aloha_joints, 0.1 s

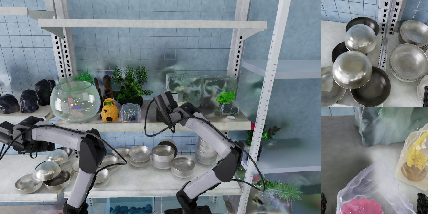R joints 46 53 80 -59 54 26, 236 -180 397, 93 -20 -32, -21 -98 1, 80. L joints 74 66 77 -77 54 59, 188 395 297, 84 0 -55, 2 -100 3, 94. Camera -720 5 833, 91 -13 -38, -14 -99 1
[1.293, 1.151, 1.337, -1.344, 0.939, 1.034, 1.00, 0.808, 0.925, 1.400, -1.031, 0.944, 0.451, 0.85]

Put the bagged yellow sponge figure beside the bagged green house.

[1.293, 1.151, 1.337, -1.344, 0.939, 1.034, 1.00, 0.817, 0.970, 1.517, -1.105, 0.924, 0.457, 0.85]
